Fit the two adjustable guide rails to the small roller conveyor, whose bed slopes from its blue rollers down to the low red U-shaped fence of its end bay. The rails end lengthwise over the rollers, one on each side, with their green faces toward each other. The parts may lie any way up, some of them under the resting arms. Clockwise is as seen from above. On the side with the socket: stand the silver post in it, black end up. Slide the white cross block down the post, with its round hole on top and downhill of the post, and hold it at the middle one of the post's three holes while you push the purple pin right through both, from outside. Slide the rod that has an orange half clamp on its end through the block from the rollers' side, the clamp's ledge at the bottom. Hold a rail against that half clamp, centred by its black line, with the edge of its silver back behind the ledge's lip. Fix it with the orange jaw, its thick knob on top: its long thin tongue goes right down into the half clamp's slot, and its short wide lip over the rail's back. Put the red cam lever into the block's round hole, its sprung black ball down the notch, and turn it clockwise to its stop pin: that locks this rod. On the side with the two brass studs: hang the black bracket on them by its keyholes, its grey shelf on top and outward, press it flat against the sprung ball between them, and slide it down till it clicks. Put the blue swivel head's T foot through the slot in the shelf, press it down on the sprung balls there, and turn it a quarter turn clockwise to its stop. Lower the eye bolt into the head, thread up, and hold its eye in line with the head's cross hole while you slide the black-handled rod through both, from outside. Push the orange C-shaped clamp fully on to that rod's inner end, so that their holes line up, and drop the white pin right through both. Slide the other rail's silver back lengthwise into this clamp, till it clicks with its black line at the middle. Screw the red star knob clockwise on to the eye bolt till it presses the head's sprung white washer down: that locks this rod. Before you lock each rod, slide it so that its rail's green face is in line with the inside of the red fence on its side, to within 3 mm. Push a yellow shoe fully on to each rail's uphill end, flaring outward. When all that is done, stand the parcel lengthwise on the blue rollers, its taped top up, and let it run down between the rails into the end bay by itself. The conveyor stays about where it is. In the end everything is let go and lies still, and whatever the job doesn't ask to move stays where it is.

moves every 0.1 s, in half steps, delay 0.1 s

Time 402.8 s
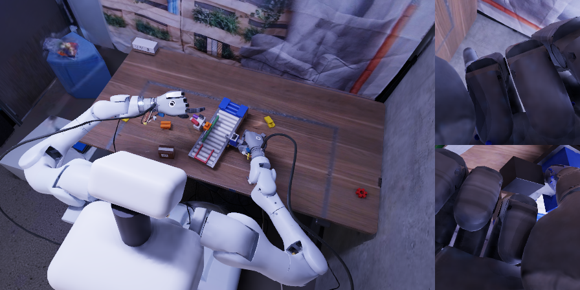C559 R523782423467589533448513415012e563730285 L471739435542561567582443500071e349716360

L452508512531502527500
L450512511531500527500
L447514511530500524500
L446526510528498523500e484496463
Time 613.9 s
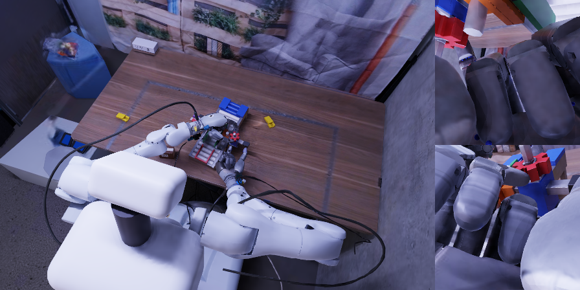C559 R518775410530471591578452459065e575712298 L515776426554583484548486587034e382743363

L502498504504530505490
L503498502502530504490
L503498502502530504490
L503500502504530505490
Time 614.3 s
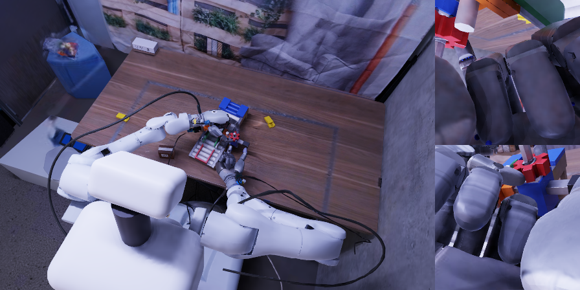C559 R518775410530471591578452459065e575712298 L515775426549584476563486577034e385738373

L504500500503520502490
L504498500502508501490
hold
hold
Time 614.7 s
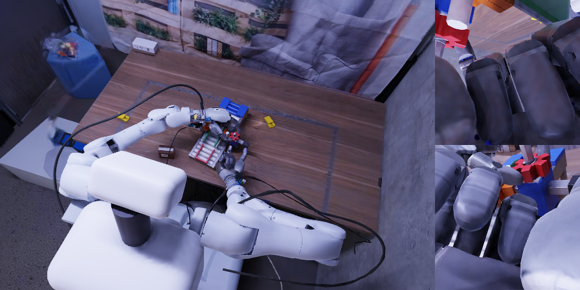C559 R518775410530471591578452459065e575712298 L515775426544585471573486567034e390734380

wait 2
L503500499500500500525
L503500499500500500525
L503500499500500500520
hold
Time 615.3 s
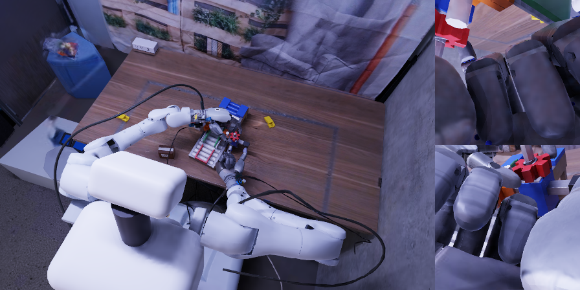C559 R518775410530471591578452459065e575712298 L515775426543585471573486567052e390734380

hold
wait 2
L497496501
L497492501
L496484502
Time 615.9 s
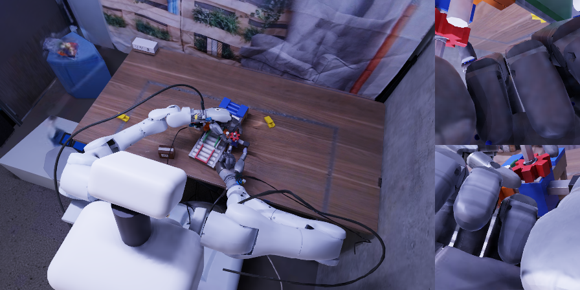C559 R518775410530471591578452459065e575712298 L515775426543585471573486567053e390734380

L493480505
L492474507
L489470507
L492480507
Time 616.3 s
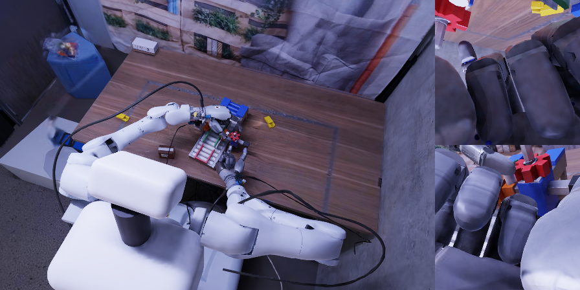C559 R518775410530471591578452459065e575712298 L515771426543585470573486567053e389733380

L495494504
hold
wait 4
L479488504504498505500
L463476509506496510500
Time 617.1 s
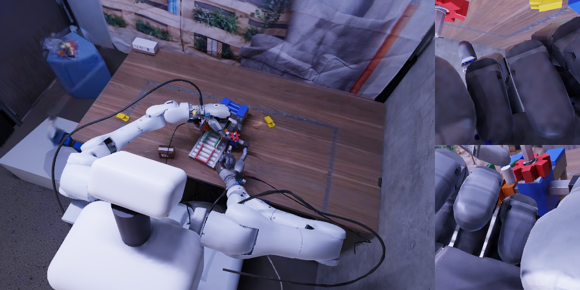C559 R518775410530471591578452459065e575712298 L513769427543586471573486567053e387732380

L443458516510496515500
L433450517515494518500
L420442523518494522500
L412440521518494524500
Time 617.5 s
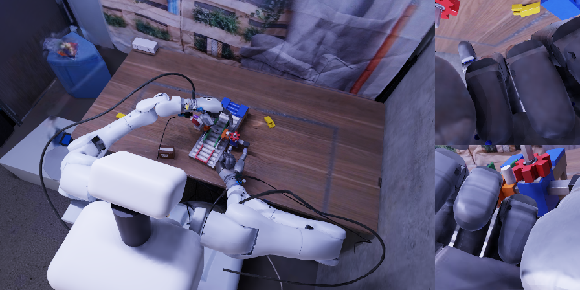C559 R518775410530471591578452459065e575712298 L502762430533592479572490569053e377728379

L418448522517492523500
L427456518514494520500
L434466515512496519500
L435468518515494518500
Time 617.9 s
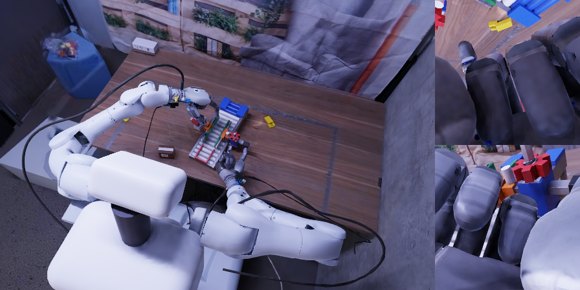C559 R518775410530471591578452459065e575712298 L487753434519598489570494571053e365720379

L433470517514494520500
L431472516514496520500
L432476519514494520500
L429480519514494520500
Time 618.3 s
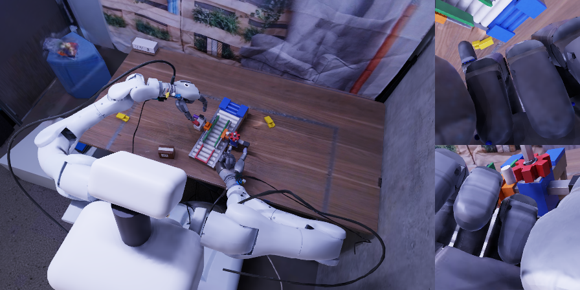C559 R518775410530471591578452459065e575712298 L475748437508600498568496573053e359713378

L430484518514494520500
L428486517513494521500
L428490517515494522500
L427492518516494521500
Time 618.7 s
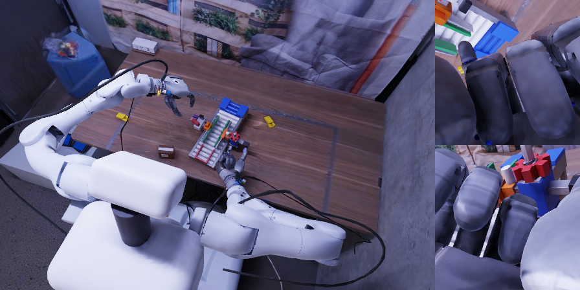C559 R518775410530471591578452459065e575712298 L460744441492599508565499576053e351704375

L428496517513494521500e477482475
L427500518513494521500e484494475
L433502512512496519500
L430506513512496519500
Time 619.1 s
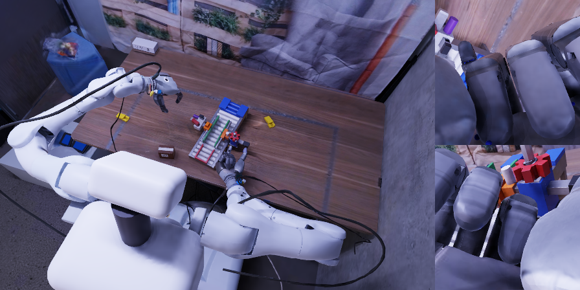C559 R518775410530471591578452459065e575712298 L445744445477596517562500579053e347699371

L428510514513494521500e484496472
L435510513511494520500e491516476
L442516508509496517500
L438516511512496519500
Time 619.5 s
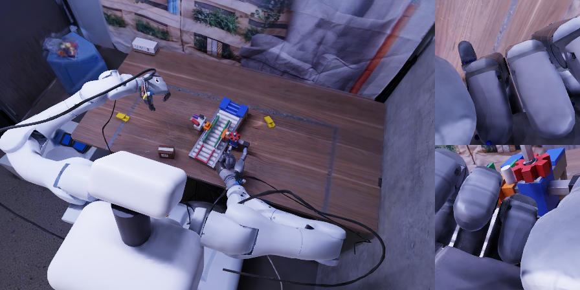C559 R518775410530471591578452459065e575712298 L431745448463590525558502581053e344698366

L449516508510496515500e497528477
L450524506508496514500e502548476
L448532510508496514500
L444532509509494517500
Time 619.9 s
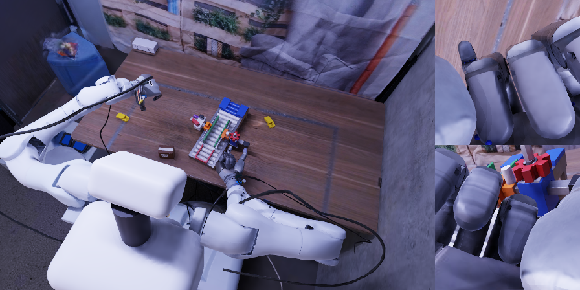C559 R518775410530471591578452459065e575712298 L420748451452582531555502583053e343702361

L444540509509496517500e501538470
L445546508510496515500e503546467
L449550505506494513500
L450552506506496513500
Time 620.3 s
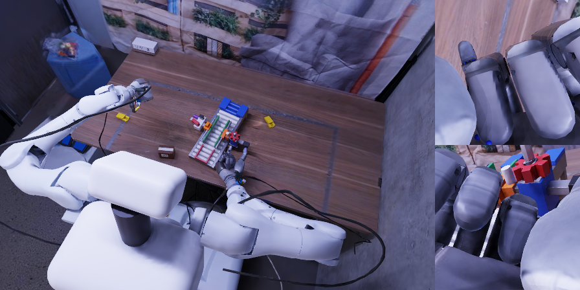C559 R518775410530471591578452459065e575712298 L408755454441572535552501585053e342707356

L449556508508496514500
L451558504506496513500e500526472
L455562502505496512500e502528476
L457564503505496512500
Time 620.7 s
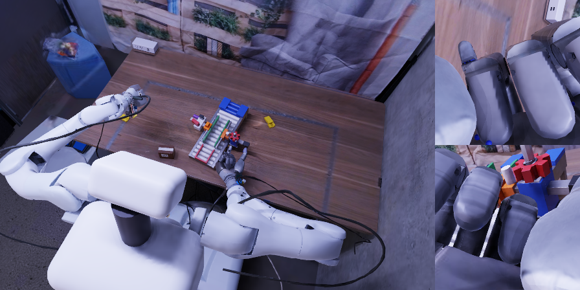C559 R518775410530471591578452459065e575712298 L398765457432563538549501587053e342710351

L459564504505496512500
L460566502505496512500
L460568505506496510500
L464564503506498510500
